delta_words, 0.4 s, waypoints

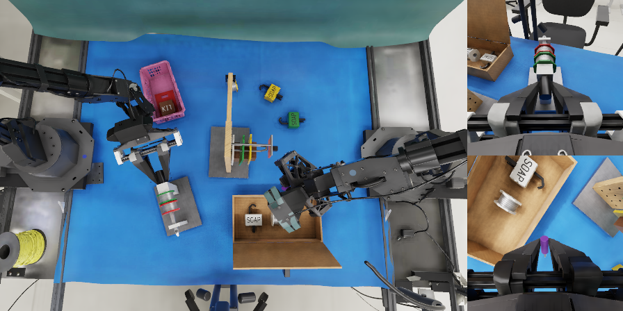R 135 685 51, -31 95 0, -57 -18 80, 10. L -169 657 73, 29 36 -89, -95 1 -31, 18. Camera 771, 1 98 19, 100 -1 0

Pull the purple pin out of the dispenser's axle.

R right 70 down 33 away 47 tipaway 5 ccw 5 tipright 20 close 7 L right 0 tipaway 0 close 3
